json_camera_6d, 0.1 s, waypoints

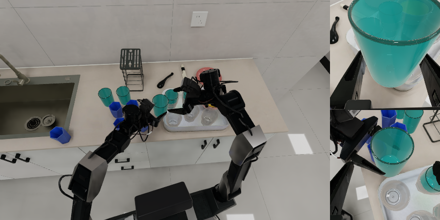R 36 -42 726, -87 4 49, 24 -83 51, 100. L -25 -6 807, 67 -45 59, 71 61 -35, 67. Camera 869, 2 -52 -85
{"right": {"position": [0.036, -0.042, 0.726], "rotation": [-0.424, -0.558, -0.713, 0.240, -0.828, 0.506], "gripper": 0.100}, "left": {"position": [-0.025, -0.006, 0.807], "rotation": [0.201, -0.657, -0.727, 0.714, 0.606, -0.350], "gripper": 0.067}}

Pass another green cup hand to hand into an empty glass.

{"right": {"position": [0.035, -0.042, 0.726], "rotation": [-0.424, -0.559, -0.712, 0.246, -0.828, 0.504], "gripper": 0.100}, "left": {"position": [-0.021, -0.005, 0.804], "rotation": [0.201, -0.653, -0.730, 0.710, 0.611, -0.351], "gripper": 0.027}}
